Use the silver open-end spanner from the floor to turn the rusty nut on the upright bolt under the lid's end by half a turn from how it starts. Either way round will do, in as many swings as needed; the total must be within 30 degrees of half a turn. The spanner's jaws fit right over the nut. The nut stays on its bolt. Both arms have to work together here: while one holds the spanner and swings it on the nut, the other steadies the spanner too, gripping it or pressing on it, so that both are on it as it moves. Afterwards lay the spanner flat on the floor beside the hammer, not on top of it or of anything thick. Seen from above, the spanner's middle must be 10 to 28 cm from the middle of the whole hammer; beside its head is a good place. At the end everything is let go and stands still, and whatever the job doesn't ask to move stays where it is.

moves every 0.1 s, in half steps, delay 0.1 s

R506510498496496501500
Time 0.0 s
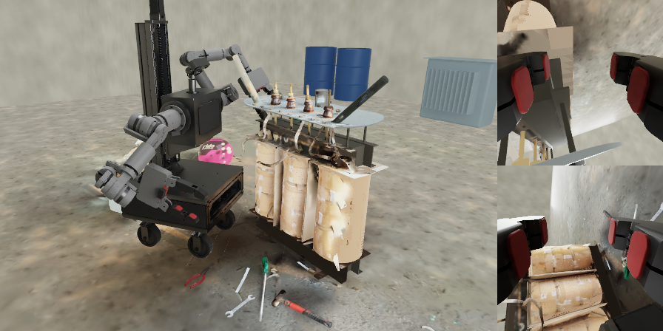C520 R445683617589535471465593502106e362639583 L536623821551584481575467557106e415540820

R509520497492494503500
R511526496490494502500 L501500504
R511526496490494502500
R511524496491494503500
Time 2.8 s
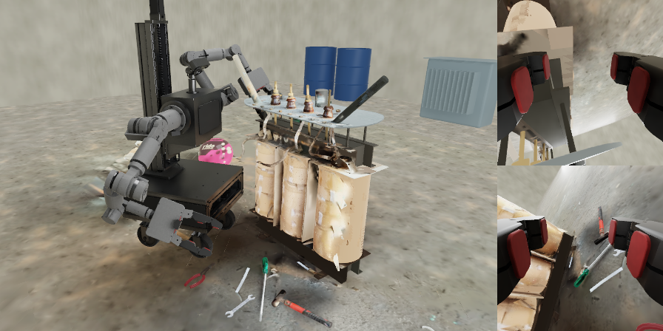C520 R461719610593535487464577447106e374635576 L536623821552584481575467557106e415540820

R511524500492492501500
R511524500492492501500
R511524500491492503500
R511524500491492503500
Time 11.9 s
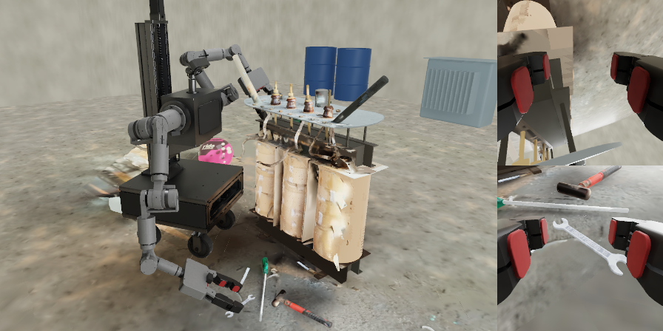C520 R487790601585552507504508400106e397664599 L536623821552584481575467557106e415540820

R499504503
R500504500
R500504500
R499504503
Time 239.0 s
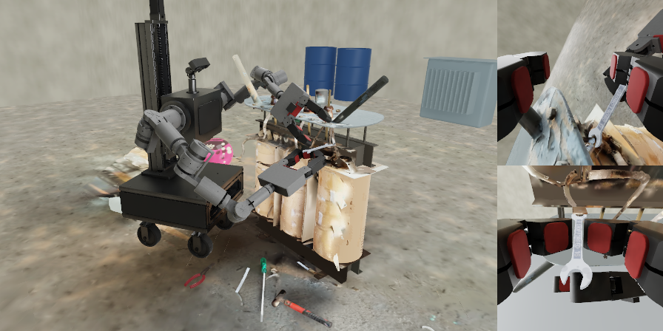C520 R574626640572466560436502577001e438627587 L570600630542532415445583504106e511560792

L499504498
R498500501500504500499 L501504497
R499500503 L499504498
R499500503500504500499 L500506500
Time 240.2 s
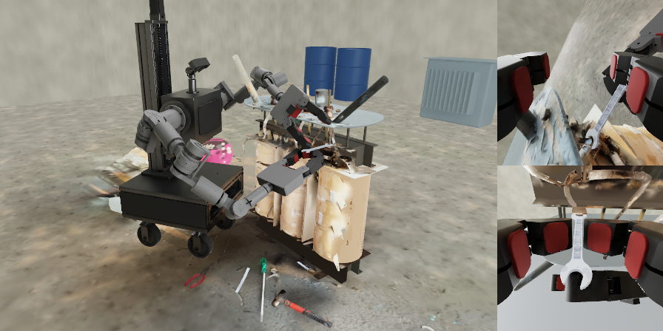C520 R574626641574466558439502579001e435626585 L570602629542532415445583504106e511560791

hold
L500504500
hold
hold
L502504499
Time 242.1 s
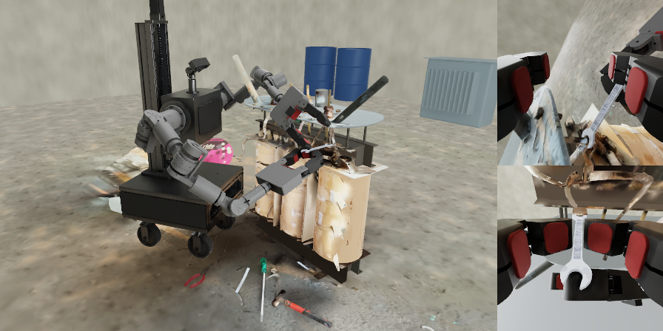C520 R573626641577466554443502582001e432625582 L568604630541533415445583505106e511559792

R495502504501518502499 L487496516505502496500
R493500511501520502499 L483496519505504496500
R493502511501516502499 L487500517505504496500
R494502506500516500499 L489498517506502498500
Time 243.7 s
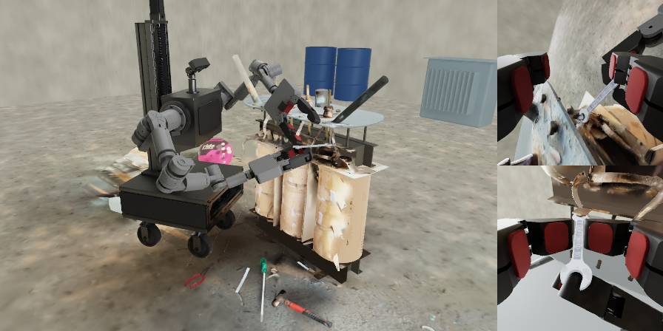C520 R570627649592467519480502598001e421639583 L561604641540545420450584522106e509551799

R499500504500506500499 L498500507504500499500
R499500504502504499499 L498498505
R499498504502504499499 L497500503
R499498504500504500499 L499500504
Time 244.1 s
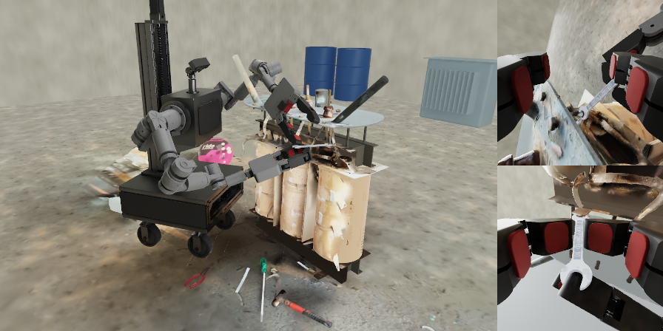C520 R570627650593466515484501599001e423641585 L560604643540546421450583523106e509551799

R499500503500506500499 L499498504502500499500
R499498503 L498500505
R499498504500504500499 L498500505504500499500
R499500503500504500499 L499498504
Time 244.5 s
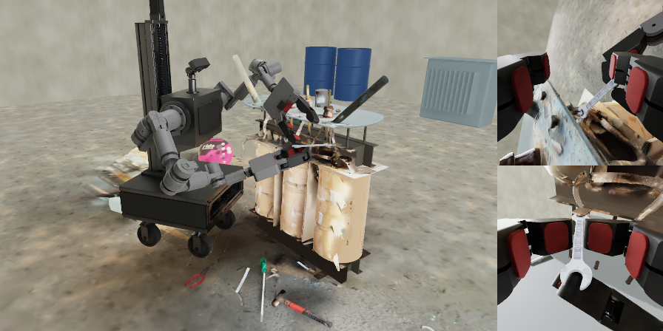C520 R569626650593466512488502599001e424643587 L560604644540547421450583524106e508551800

R499500503500504500499 L498500505
R499498504500506500499e516500509 L498498505502500499500
Re517500511 L497500503
R499498504500504500499 L499500503504500499500
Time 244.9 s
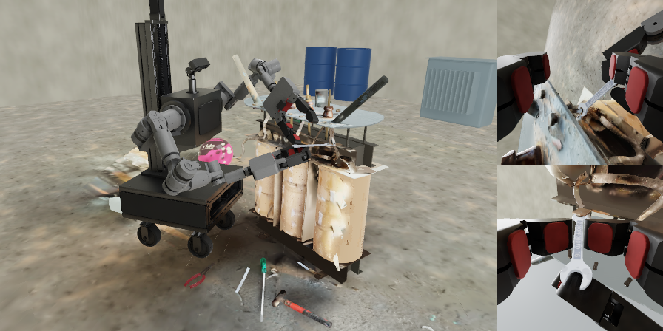C520 R569627651594467509491502600001e426644589 L559604644540548422451583526106e508550800

R499498504500504500499 L499498504
L498500505
hold
hold
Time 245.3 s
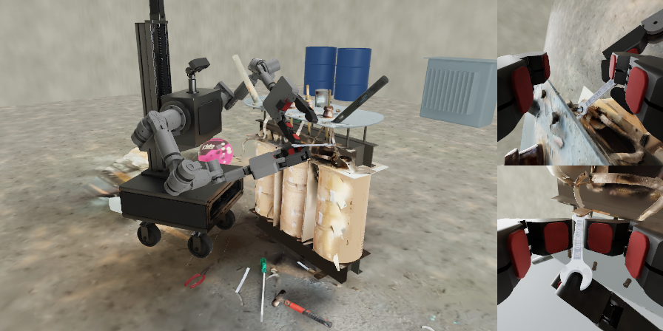C520 R569626651594467507493502600001e427644590 L559604645540549423452583527106e508550800

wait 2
Le516518498
Le537540497
L504502501e545554494
L505502502
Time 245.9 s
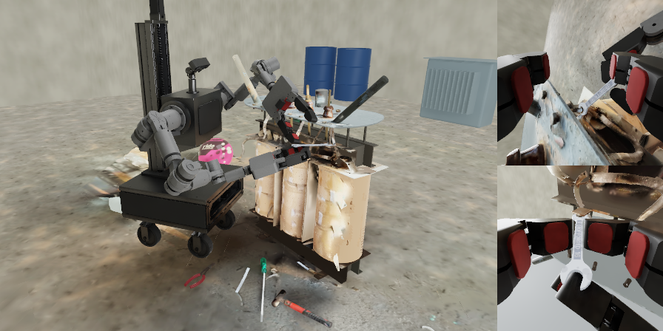C520 R569626652594467507493502600001e427644590 L558603645540549423452583528106e511553800

L505504502
L506506504499496504500
L505502502
L503502503
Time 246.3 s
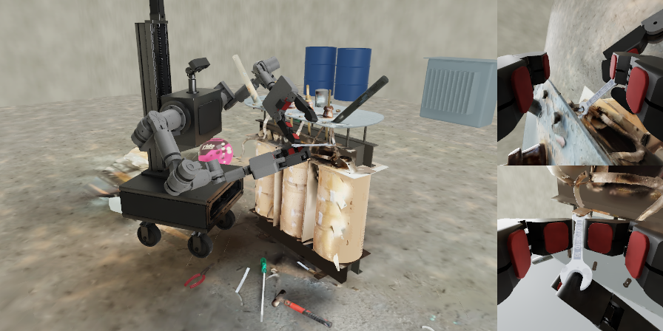C520 R569626652594467507493502600001e427644590 L559603645541549423452584527106e513556800

hold
hold
hold
R499502504500508500499 L499500504504498499500
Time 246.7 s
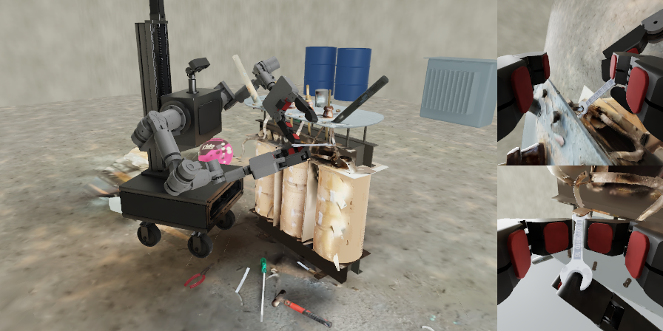C520 R569626652594467507493502600001e427645591 L559604645541549423452583527106e514557799

R499502509500514500499 L498500511505498496500
R500500511500514500499 L494504513505500496500
R499500509500512500499 L496502512505500496500
R499500504502506499499 L498500507
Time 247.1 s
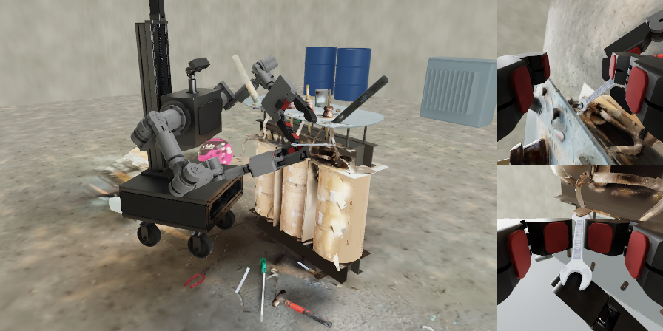C520 R569626653594467499502502600001e430649597 L559604647543550425454583529106e513556799

R499500504502506499499 L498500507504500499500
R500500506500508500499 L497500510
R500500506500510500499 L497502510504498499500
R500500506500508500499 L498502507503498497500
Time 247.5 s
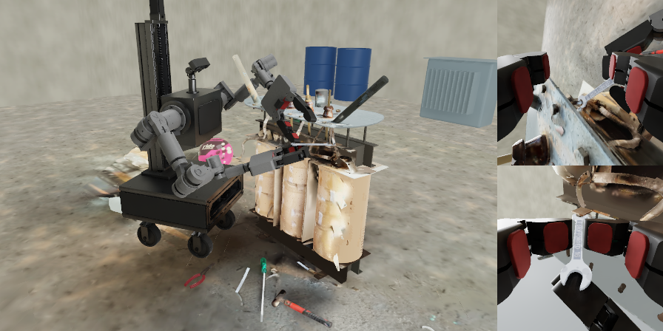C520 R569626654594466494507502600001e432652603 L558604649543552426454583531106e512555800

R500500506500506500499e515504524 L496500506503500497500
R500500506500506500499 L498500505
R499500504 L499500504502500499500
R499500504500504500499 L499500504
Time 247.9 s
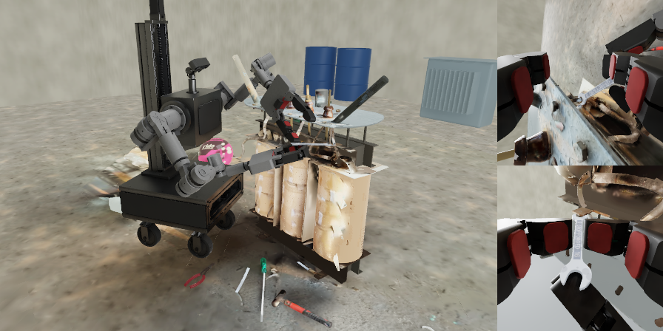C520 R569626655594466489512502599001e435654608 L558604650545552427455583532106e511553800

R501500502500506500499 L499502504502500499500
R501500504 L499500504501500497500
R499500504500504500499 L498500507
R499500504500506500499 L498500505501498497500
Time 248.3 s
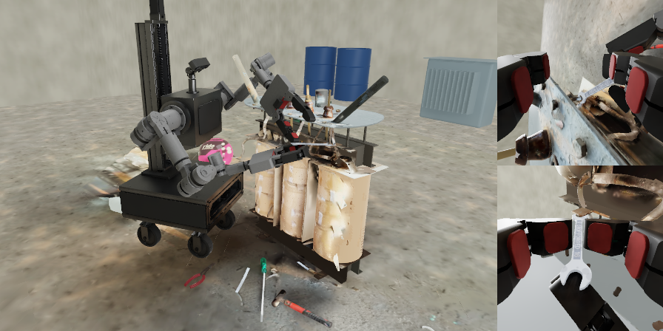C520 R569627656593466486515501599001e435656611 L558605651545552428457584534106e510553800

R501500504 L499500504e490492497
R501500504500504500499 L499500504
R501500504500506500499 L499500504502500499500
R499498504 L498500505
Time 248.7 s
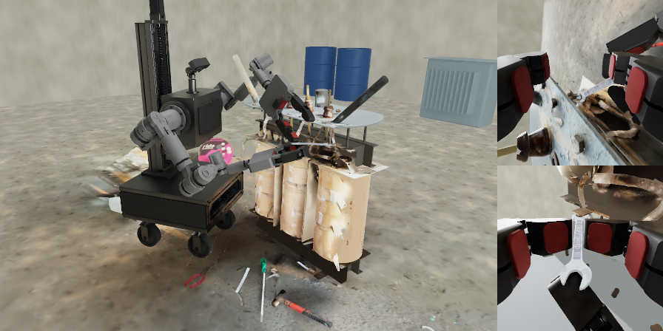C520 R569627657593466483518501598001e437657615 L557604652546553428457584534106e509552800

R499498504500504500499 L498500507501500497500
R501500502500506500499 L499500504
hold
hold
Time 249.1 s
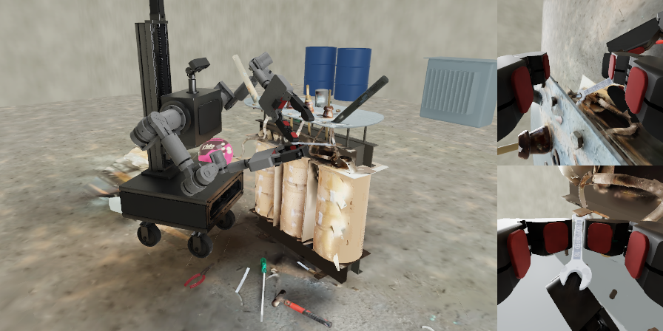C520 R569627657592466480522501598001e438658619 L557605653547553429458584535106e509551800

hold
hold
R501500502498504501499 L499500504502500499500
R500500506500508500499 L499500509503500497500
R501500508500508500499 L499502509
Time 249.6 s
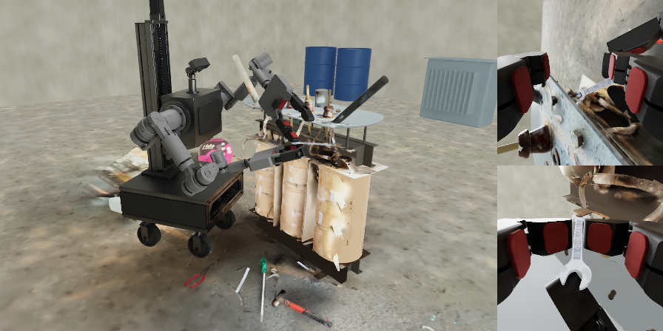C520 R569627658592466478524502597001e438658621 L557605653547553429459584535106e509551801

R500500506500508500499 L501502508501498497500
R502500506500508500499 L501500508501498497500
R502500506500508500499 L500500506
R500500506500506500499 L500500506503500497500
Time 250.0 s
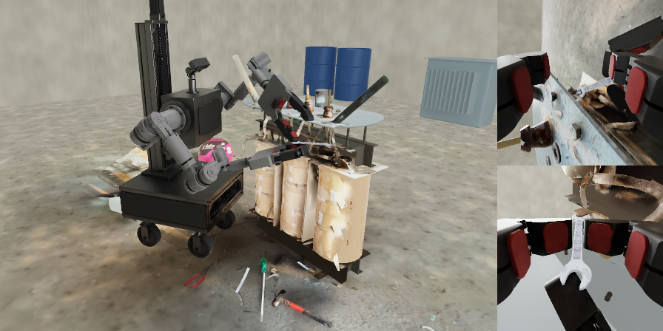C520 R570627659590466473529502596001e439660628 L557605655549553430460584536106e508549801

hold
R501500502500504500499 L499500504
R501502502500506500499 L499502504
R500500506500506500499 L499502504501500497500
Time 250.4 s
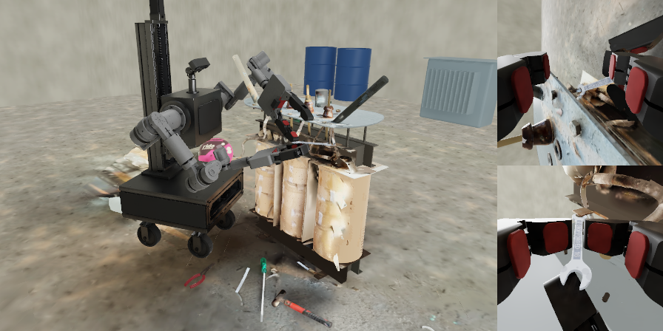C520 R570627660589466470532502595001e440660632 L557605656549553431461585537106e507549801

R502500506500506500499 L499500504503500497500
R501500504500508500499 L499500504
R501500504500508500499 L499502504501502497500
R499500504500506500499 L499500504
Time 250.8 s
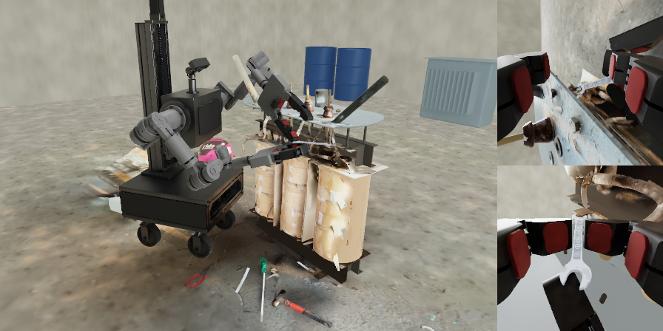C520 R570627660588466467536502593001e441660637 L557605657550553431463585538106e507548802

R499500504500506500499 L499500504501500497500
R501500504500508500499 L500500506503500497500
R502500506500508500499 L500500506
R499500504
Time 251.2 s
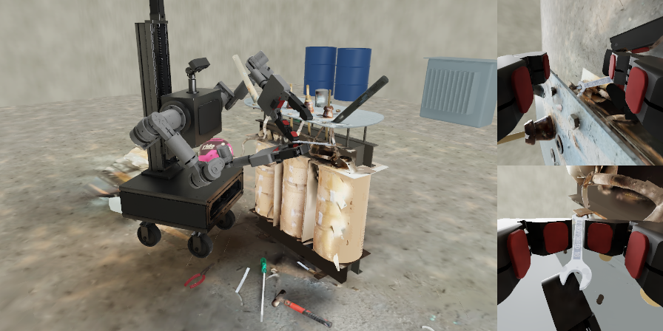C520 R570627661587466463540502592001e442660642 L557605658551553432465585539106e507548802

hold
hold
hold
hold
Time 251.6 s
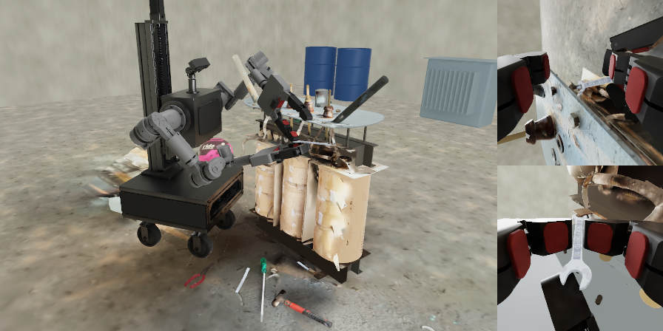C520 R570627661586466462541502591001e442659644 L557605658551553432465585540106e507547803

hold
hold
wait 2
R496500499 L499492498
R490500502 L499484498
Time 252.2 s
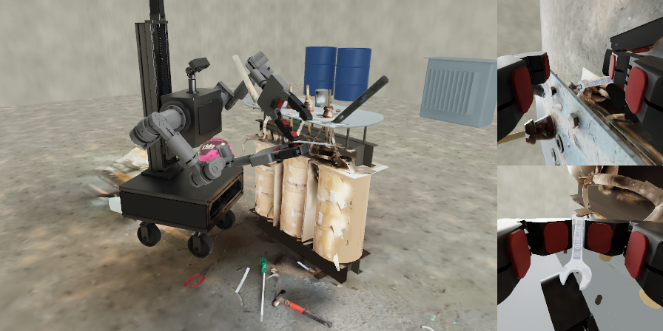C520 R570627661586466462541502591001e442660645 L557605658551553432465585539106e507547803

R484500504 L500486500
R478500504 L500488500
R475500503 L500492500
R475502503 L500494500
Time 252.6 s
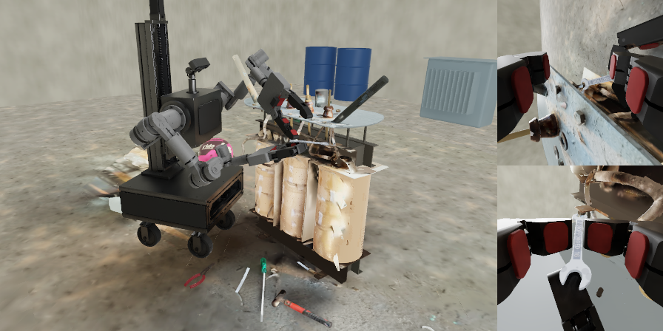C520 R567626662586466462541501591001e441661643 L557602658551553432464585539106e506547802

R482500492499486503499 L502494489497500503500
R488496479498474505499 L502492476493500509500
R493500475495476504499 L503492478493500509500
R492500477496478501499 L503496480495500508500
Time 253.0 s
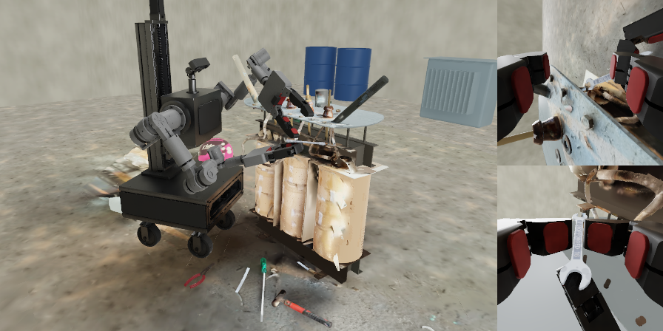C520 R563625659590467472531503595001e437661628 L558600656549552431461585536106e507549801

R491502476499476503499 L502496476495502508500
R490502472500474500499 L501498474495502510500
R488504473500476500499 L504496477493502509500
R486502473498480501499 L503496480491502505500
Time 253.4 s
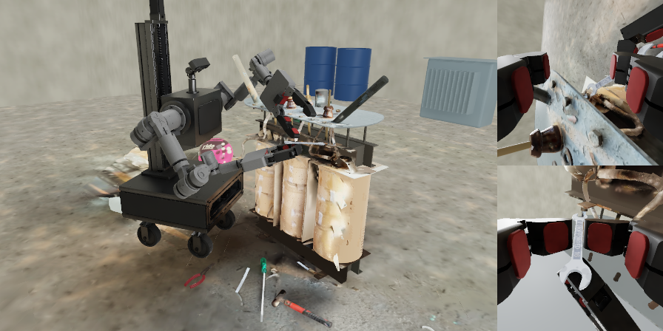C520 R561625654594467488514504599001e431655605 L558599651545552428456583533106e509552799

R486502473500480500499 L504496482491502505500
R489500476500482500499 L504494482491500505500
R485506482498488501499e481460454 L503496490
R481510488e488472473 L501494496
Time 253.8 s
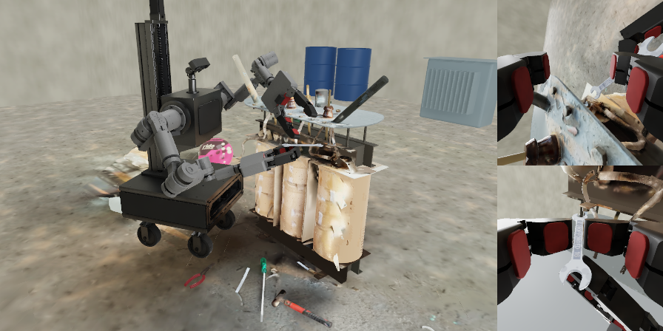C520 R558626649595468501501504600001e424646590 L558598647542550425453583529106e511554799

R479512489500496500499 L501494497
R481510490 L501496497
R483510489 L499496498
R486508492500498500499
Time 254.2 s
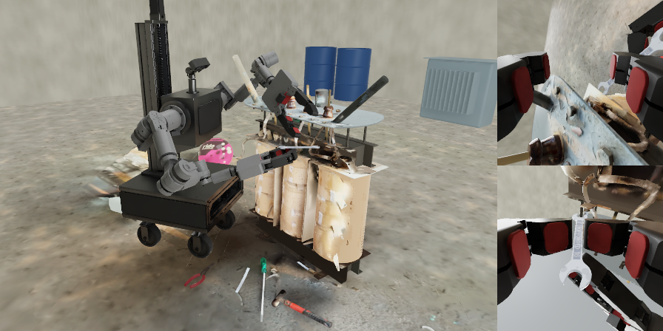C520 R554628647594467504498505600001e421642585 L559597647543549424452584528106e511554799

R489510493e500484489 L500498500
R490510495e505484492
R492508495502498499499 L500498500
R492508496
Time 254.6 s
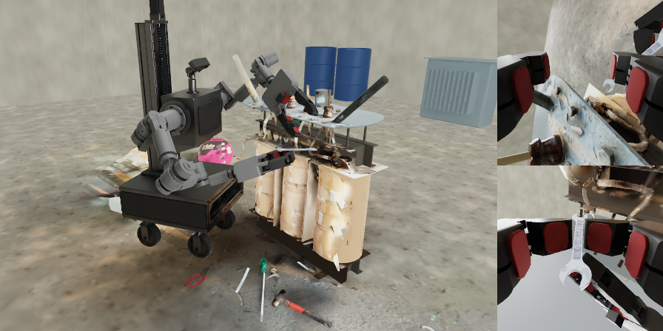C520 R551630646594468505496505600001e420640584 L559597647543550424452583528106e511554798

R492508496 L500496500
R492508496
R494508496e504488494
R495508498e507486495
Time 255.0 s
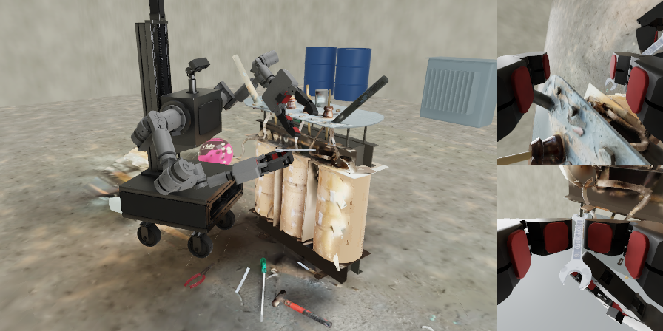C520 R550631646594467505496504600001e419640583 L559596647543550424452583528106e511554798

R495504498
R495504498
R497504497
R497504499 L500498500
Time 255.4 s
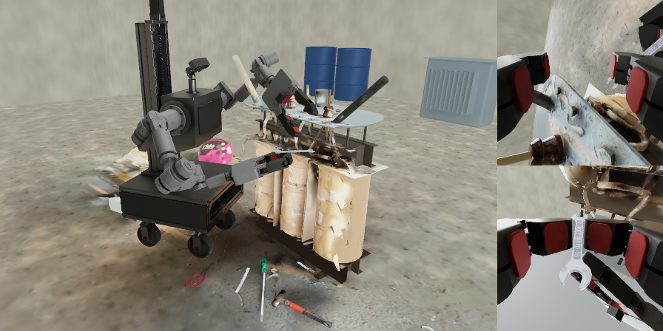C520 R549632645594467505496504600001e420639583 L559596647543550424453583528106e511554798

R497504499501498502499e504488494
R497504499e507486495
R497504497
R496504499
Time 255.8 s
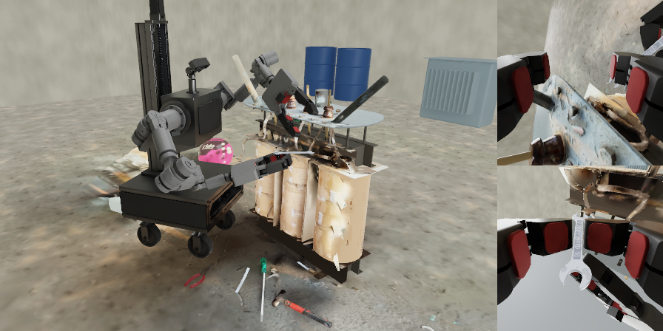C520 R548633645595468506495504600001e420638582 L559596647543550424453583528106e511554798

R496504499
R497504497
R497504497 Le495492504
R497504499e511490500 Le495490504
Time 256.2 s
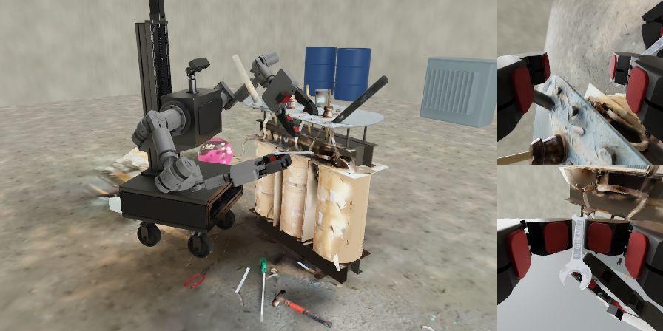C520 R547633644594468506495504600001e420637582 L559596647543550424452583528106e511554798

R497504499e513488500 L500496500
R497502499
hold
hold
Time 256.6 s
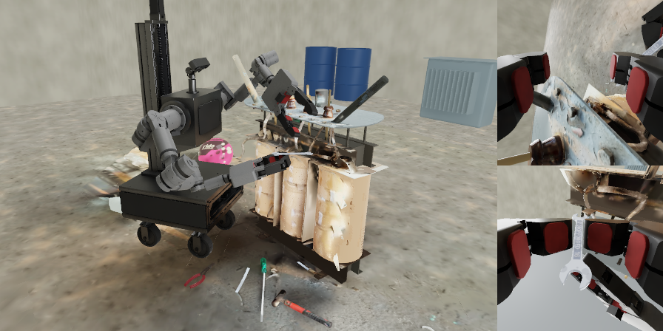C520 R547634644594468506495504600001e421636582 L559596646542550424452583528106e510554798

hold
hold
hold
R503508497e496502499
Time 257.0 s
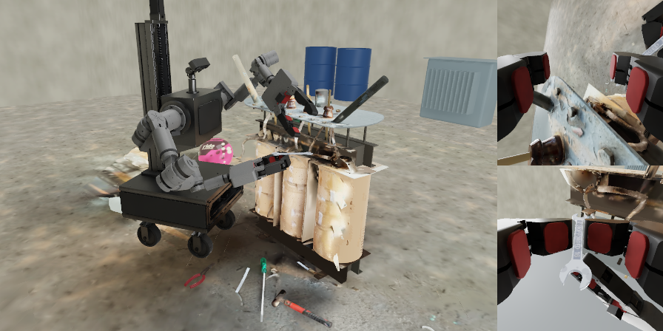C520 R547634644594468506495504600001e421637582 L559596646542550424452583528106e510554798

R511528490506500506499e487508500
R520556480516500513499e477518500
R524584468524500519499e465526502
R527610456530500523499e455532504
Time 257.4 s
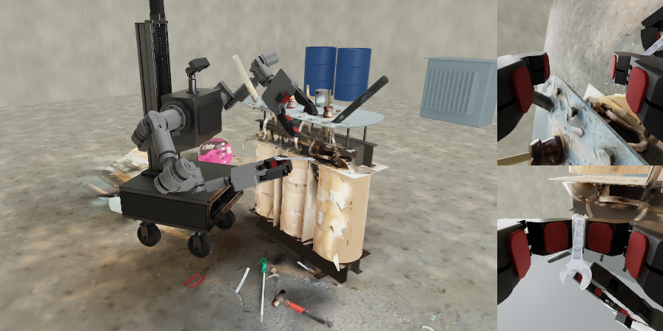C520 R550642641596473504495496600001e418640582 L559596646542550424452583528106e510554798

R525632446536502527499e444536505
R519650436541504532499e438536506
R508662429544506533499e432534506
R493668422548506532499e428530507
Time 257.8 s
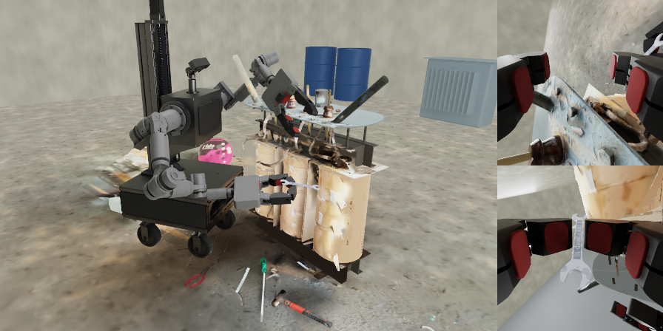C520 R554670629600493497500468595001e407647583 L559596646542550424452583528106e510554798

R479670418550508531499e426524508
R465664417550510531499e428518507
R454650421548510527499e430510506
R447634424547510523499e436506504
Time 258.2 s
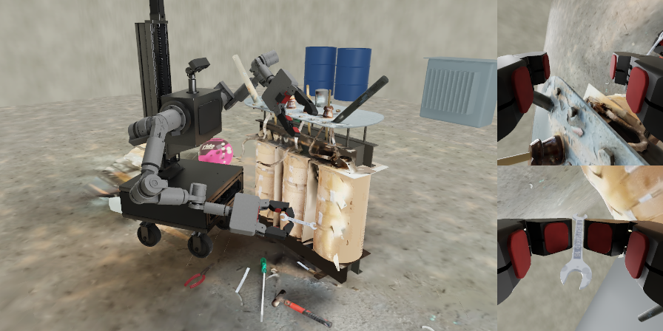C520 R550704612598517493516438577001e392651585 L559596646542550424452583528106e510554798

R443616431544512520499e442500504
R443596442538510518499e449498501
R448576451533508516499e456494501
R456556461528508511499e466494500
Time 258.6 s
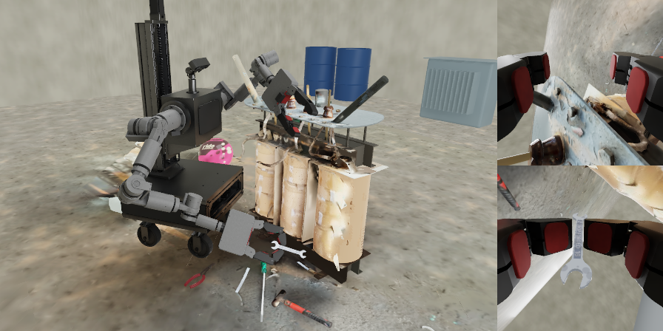C520 R539726598594532493531421553001e381652586 L559596646542550424452583528106e510554798

R466540472520506508499e477496500
R479522484510502505499e485498501
R492508495e494498500
hold
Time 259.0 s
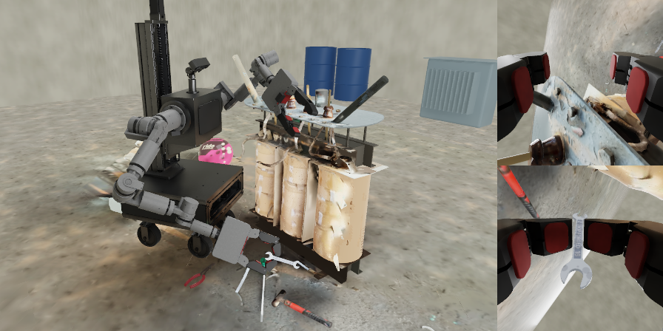C520 R533733593592538494537417542001e376651586 L559596646542550424452583528106e510554798

hold
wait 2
R504504499506504500499e499510509
R511520496527516499499e500532528
R517540494554530495499e503556554
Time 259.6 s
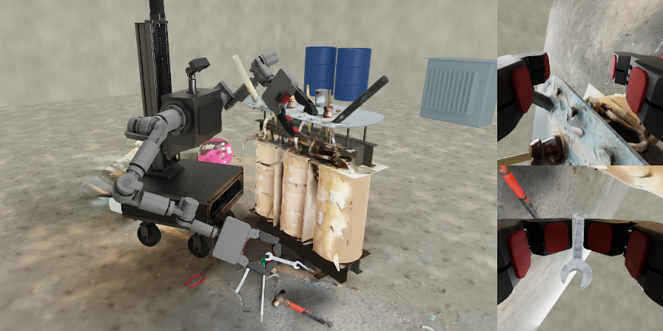C520 R534734593592538493538415537001e375653588 L559596646542550424452583528106e510554798

R517558489578544493499e502574580
R512570481598558488499e502584606
R496580472613570482499e502582629
R468592459618576478499e501572642
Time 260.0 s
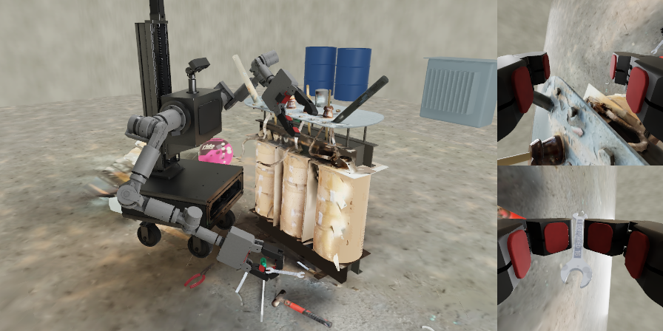C520 R536746589591538483532411468001e376667606 L559596646542550424452583528106e510554798

R435598445618584472499e500556647
R401606438608590469499e502540651
R372612442593588470499e503524637
R363600450578580474499e505510613
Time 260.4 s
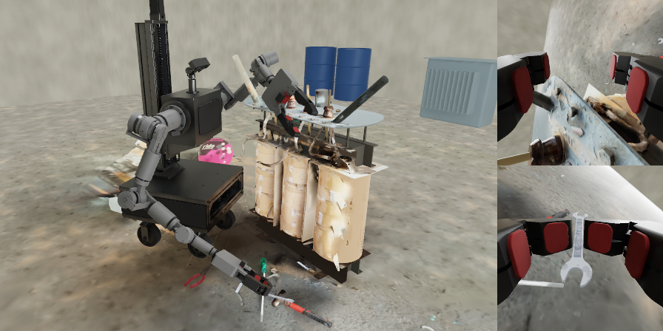C520 R521768577582543461476464410001e377678634 L559596646542550424452583528106e510554798

R375580467556562479499e504502586
R416554486530538489499e504500552
R466520495511514496499e502500518
R496502499
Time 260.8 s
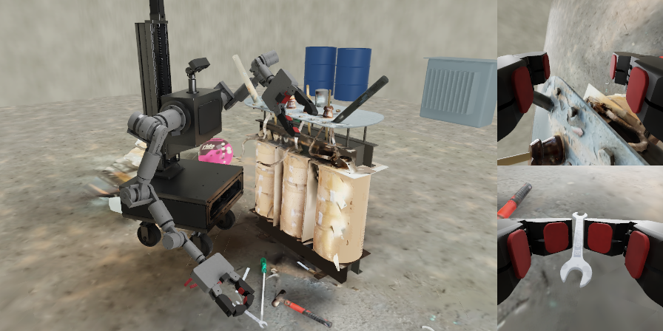C520 R499783571570549448440500420001e377679650 L559596646542550424452583528106e510554798

hold
hold
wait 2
R503508501
R505518502500498500499
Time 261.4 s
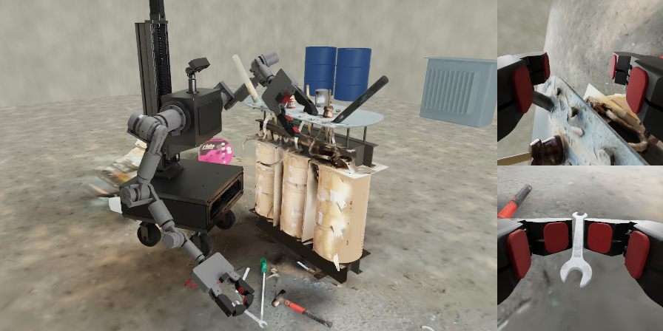C520 R499783571570549448440501420001e378679651 L559596646542550424452583528106e510554798

R507518502
R506516500500498500499
R504514501500496500499
R504510501
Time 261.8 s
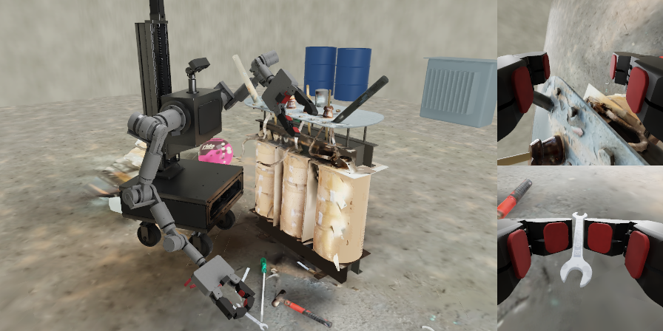C520 R500787571571550449441501419001e381680649 L559596646542550424452583528106e510554798

R502510499
R503510501
R501510502
R502508499
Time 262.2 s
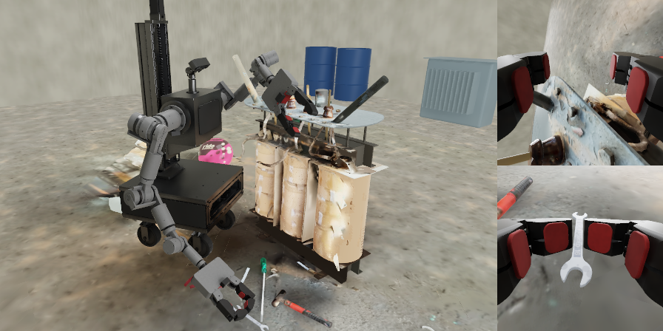C520 R500789571571549450442501418001e383680647 L559596646542550424452583528106e510554798

R502508499
R502508499
R502506499
R500506500
